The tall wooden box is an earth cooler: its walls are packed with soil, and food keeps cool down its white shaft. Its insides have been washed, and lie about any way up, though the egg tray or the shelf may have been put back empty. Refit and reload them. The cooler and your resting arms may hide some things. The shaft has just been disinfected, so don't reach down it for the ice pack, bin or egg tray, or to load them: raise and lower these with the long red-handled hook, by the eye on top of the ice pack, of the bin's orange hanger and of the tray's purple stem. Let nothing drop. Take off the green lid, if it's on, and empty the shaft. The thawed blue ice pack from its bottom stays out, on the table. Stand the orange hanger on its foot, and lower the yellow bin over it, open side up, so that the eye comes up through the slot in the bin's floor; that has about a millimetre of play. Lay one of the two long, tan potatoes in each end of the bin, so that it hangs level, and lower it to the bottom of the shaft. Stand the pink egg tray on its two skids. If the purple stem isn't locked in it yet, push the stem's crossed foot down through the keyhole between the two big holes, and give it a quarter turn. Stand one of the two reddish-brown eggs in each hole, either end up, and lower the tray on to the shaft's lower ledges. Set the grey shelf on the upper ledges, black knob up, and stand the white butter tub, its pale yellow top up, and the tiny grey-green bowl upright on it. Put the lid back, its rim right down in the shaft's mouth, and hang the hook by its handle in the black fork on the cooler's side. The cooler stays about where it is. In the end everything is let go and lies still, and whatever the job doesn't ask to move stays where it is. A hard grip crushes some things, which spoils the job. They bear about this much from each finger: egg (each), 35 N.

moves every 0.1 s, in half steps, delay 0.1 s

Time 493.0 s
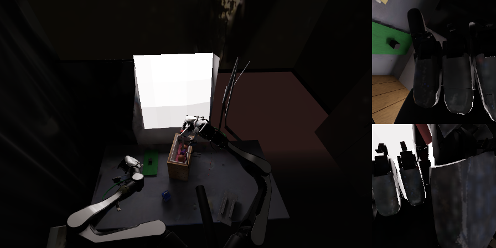C547 R500700416429570495494487401020 L415743368471595494478499598055

R485454508507498510490
R490456507507498507490
R489454502505498506490
R489454502507498505490
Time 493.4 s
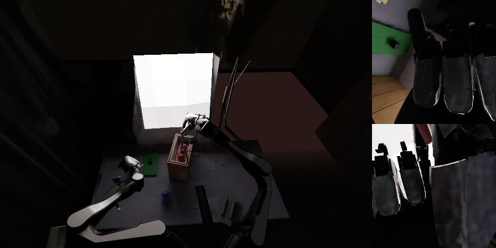C547 R500696417427568496493487401020 L415743368471595494478499598055

R489462502507498505490
R489470502505500506490
R490476501505500506490
R490476501505498506490
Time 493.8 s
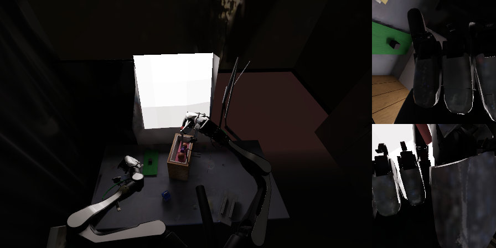C547 R500694417427568496493487401020 L415743368471595494478499598055

R491476502507498505490
R491476502507498505490
R491480502505498503490
R493488501
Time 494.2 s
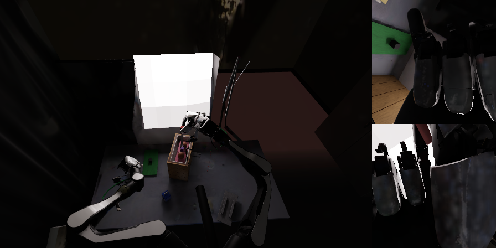C547 R499692418426567497493489401020 L415743368471595494478499598055

R494494500
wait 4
R504502496
R509504495
R507508496
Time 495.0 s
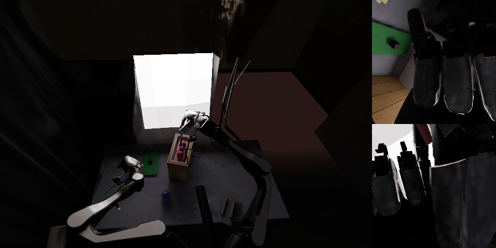C547 R498691417426567497494490401020 L415743368471595494478499598055

R504512499
R504514502
R504516502
R504516502
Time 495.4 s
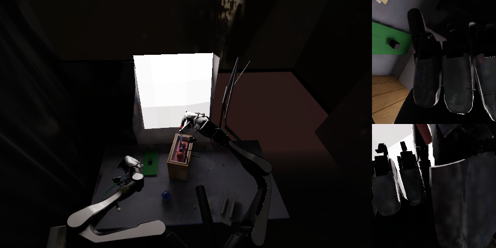C547 R498692416426567497495490401020 L415743368471595494478499598055

R503516500
R503518500
R503518500
R503512500
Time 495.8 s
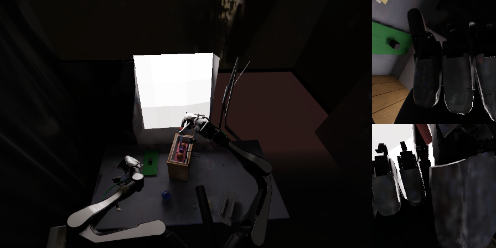C547 R498695416426567497495490401020 L415743368471595494478499598055

R503506500
R504502502
R503502500
hold
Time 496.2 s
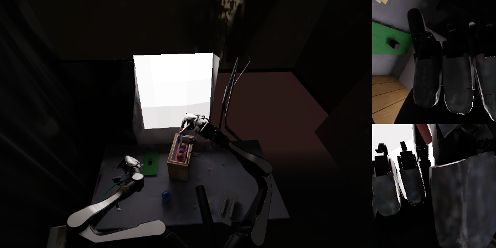C547 R498696416426567497495490401020 L415743368471595494478499598055

hold
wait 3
R503510503
R504520504
R504528504
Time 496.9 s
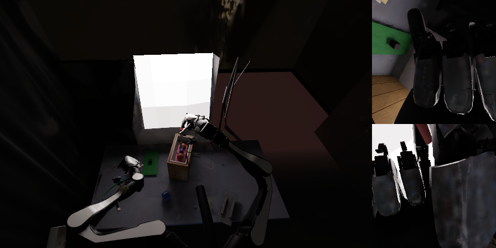C547 R499697417426567497495490401020 L415743368471595494478499598055

R503530503
R501532501
R500536500
R501540499
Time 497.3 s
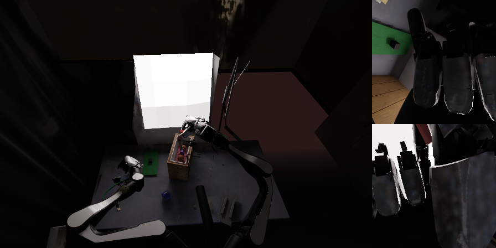C547 R499703417426567497495490401020 L415743368471595494478499598055

R501542499
R501538499
R500534500
R500528500
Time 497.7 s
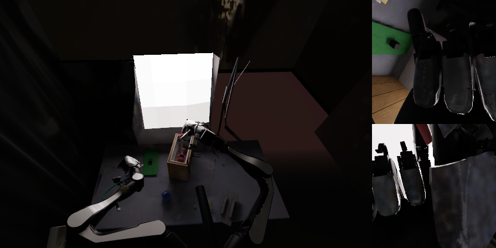C547 R499710417426567497494490401020 L415743368471595494478499598055

R500524500
R503522500
R503524500
R504522499
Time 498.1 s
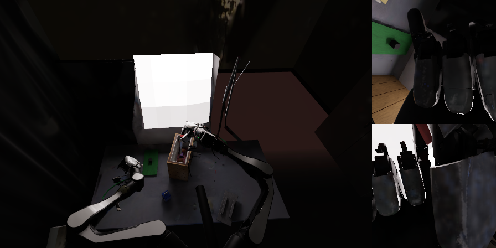C547 R498713417425566497495491401020 L415743368471595494478499598055

R506518497
R504512499
R506510500
R506510500
R504510499
R504510499
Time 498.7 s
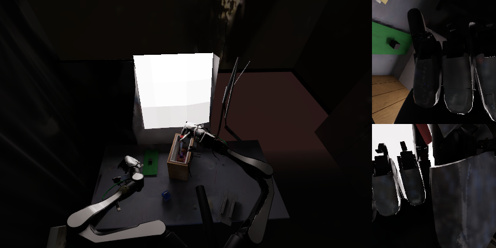C547 R498715417425566497495491401020 L415743368471595494478499598055

R504506499
hold
hold
hold
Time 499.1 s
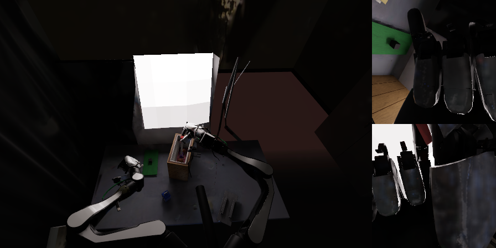C547 R499716417426567497495490401020 L415743368471595494478499598055

hold
R499504493
R498508489
R494504478
R494500473
R495490470
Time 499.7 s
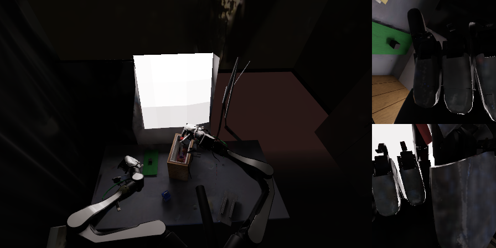C547 R499716415425567497495490401020 L415743368471595494478499598055

R494480473
R495446488
R496420498
R496418504
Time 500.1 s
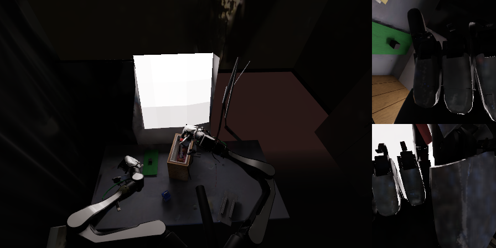C547 R499711411426568497495489401020 L415743368471595494478499598055

R493432501
R493464498
R495488497
hold
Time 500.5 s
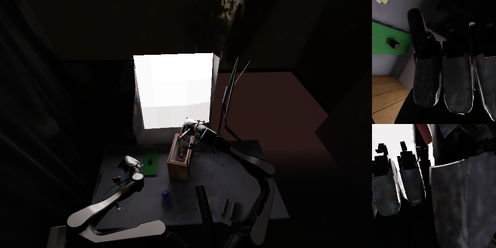C547 R499700411425566498494490401020 L415743368471595494478499598055

hold
hold
hold
R499472499
R500446497
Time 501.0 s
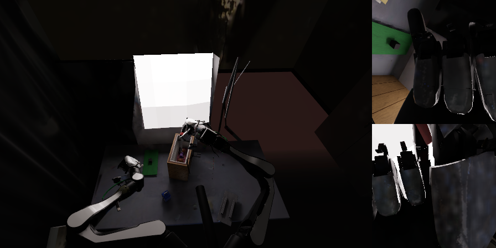C547 R499700411426567498494490401020 L415743368471595494478499598055

R536456468502512485490
R571486439503524468490
R597538429503524462490
R609568439502522466490
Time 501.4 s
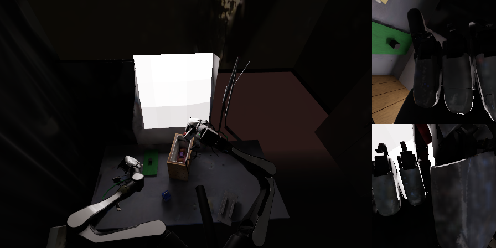C547 R506694404435576505485493401020 L415743368471595494478499598055

R615598472501512483490
R609610496500502500490
R598618522498492515490
R593622540497486524490
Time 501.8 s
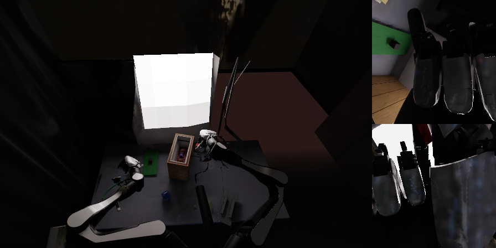C547 R524712399442581508481495402020 L415743368471595494478499598055

R579620550497484527490
R574618552499484525490
R530588540499490514490
R490560525501494504490
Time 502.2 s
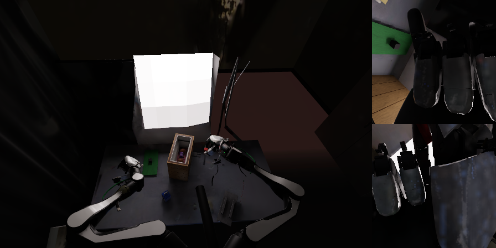C547 R538734408429570500491491401020 L415743368471595494478499598055

R466528509503494503490
R469514498500494500490
R489506499
hold
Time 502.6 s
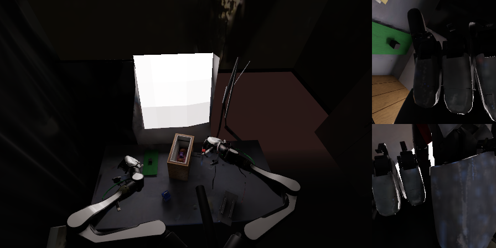C547 R533740410427569497495491400020 L415743368471595494478499598055

R504500502
R504500502
hold
hold
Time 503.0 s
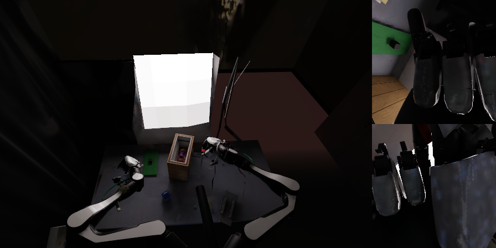C547 R533740410428569498495491401020 L415743368471595494478499598055

R490498504501500499490
R477498507503500497490
R466498509
R452500506
R459510502
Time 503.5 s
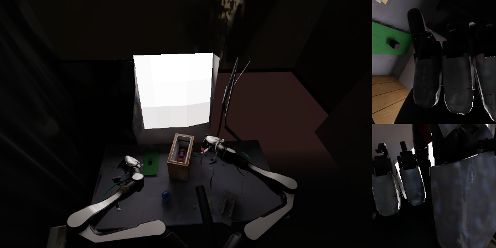C547 R532740412430571501492493401020 L415743368471595494478499598055

R465518497
R467514490498492504490
R467508487497492503490
R470506487497492503490
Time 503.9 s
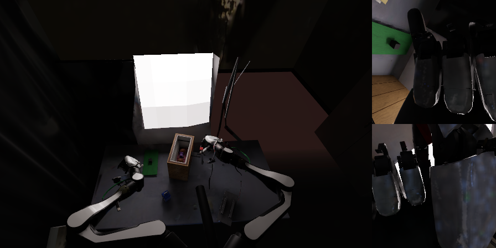C547 R531741414430572503490495401020 L415743368471595494478499598055

R471506486497492503490
R473506484496494504490
R473506484496494504490
R473506484496494504490
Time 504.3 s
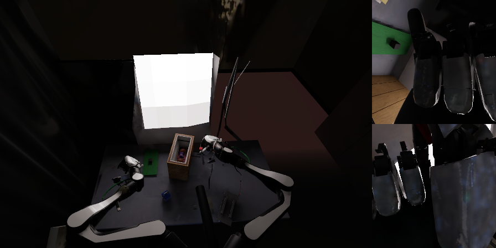C547 R530741415431572503491495401020 L415743368471595494478499598055

R475506485497494503490
R475506485497494503490
R477506483497494503490
R478506485496494504490
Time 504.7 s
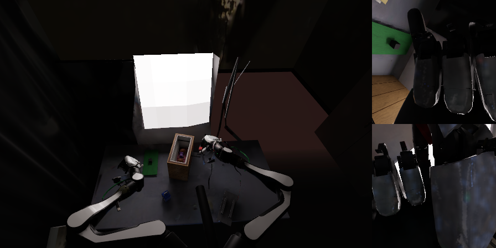C547 R530741415431572503491495401020 L415743368471595494478499598055

R478506485496494504490
R478506485497494503490
R478506485497494503490
R478506485497494503490
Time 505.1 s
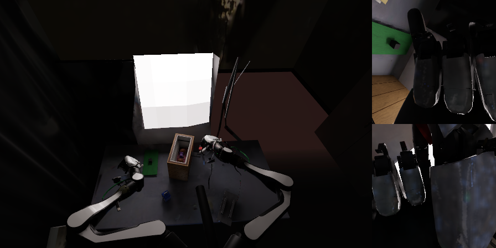C547 R530741415431572503491495401020 L415743368471595494478499598055

R481506485497496503490
R481506485496496504490
R481506485497494503490
R481506485497494503490
R481506485497496503490
R482506486497496503490
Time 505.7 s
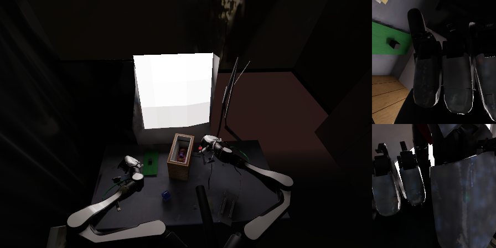C547 R530741415431572503491495401020 L415743368471595494478499598055

R482506486497496503490
R482506486497494503490
R482506486497494503490
R482504486497496503490
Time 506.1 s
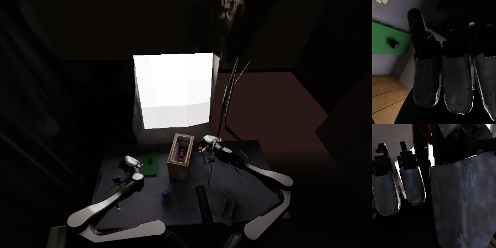C547 R529741415430572503491495400020 L415743368471595494478499598055

R482506486496496504490
R482506486496496504490
R482506486497496503490
R482504486497496503490
R494498487
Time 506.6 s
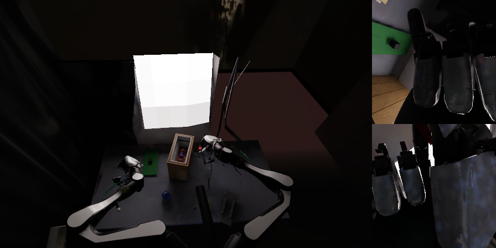C547 R529741415430572503491495401020 L415743368471595494478499598055

R505492488500498500490
R509492486501500507490
R519494491504502510490
R522494494508500515490
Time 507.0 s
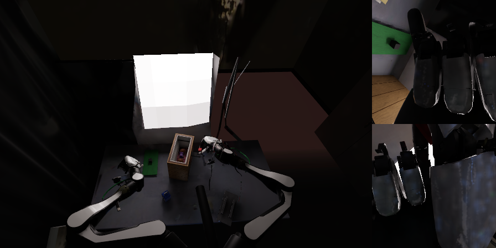C547 R529741412428570501492494400020 L415743368471595494478499598055

R524492497509500516490
R530494500509500513490
R533494500509502513490
R530494497511502512490
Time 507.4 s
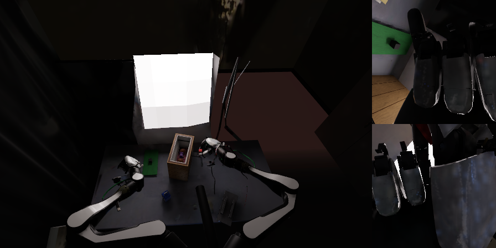C547 R529741410419558503494496400020 L415743368471595494478499598055

R529496496512500511490
R522498507512502505490
R516502518511502501490
R509494522508504500490
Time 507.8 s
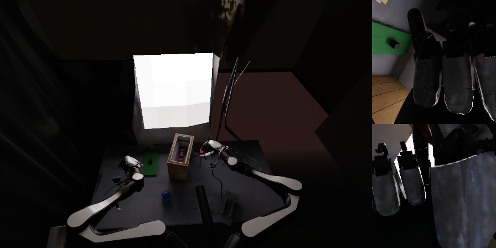C547 R530741408413549503495498400020 L415743368471595494478499598055

R502490520507504499490
R503488516507504499490
R505486514506504500490
R504486513
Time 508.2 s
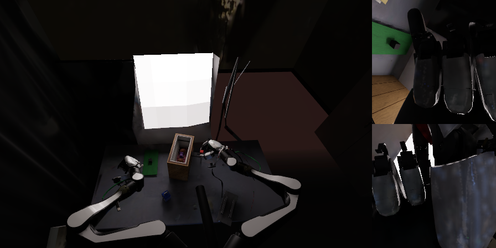C547 R531742409414550505494500400020 L415743368471595494478499598055

R504486513
R504486513
R504486513
R505490509
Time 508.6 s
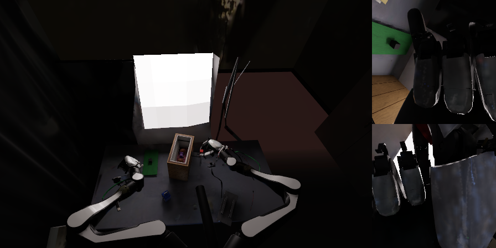C547 R530741410413549506494501400020 L415743368471595494478499598055

R512498508
R514500506
R510500505
R507500502
